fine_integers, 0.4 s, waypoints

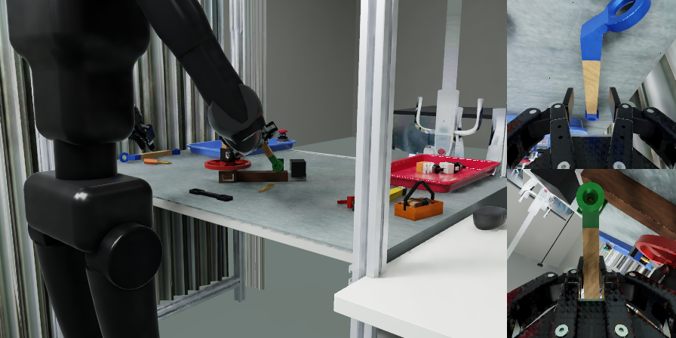R 463 -55 109, 86 46 -23, -51 66 -56, 19. L 466 497 46, 52 7 -85, -13 99 0, 44. Camera -503 -952 289, 71 68 -19, 69 -72 -1
46258,-5463,10947,-9464,15340,-783,1901,46575,49716,4630,-1712,25803,449,4375

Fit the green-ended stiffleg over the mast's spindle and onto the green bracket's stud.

47099,-4874,10951,-10043,14721,-178,33,46576,49709,4647,-1712,25805,449,4394
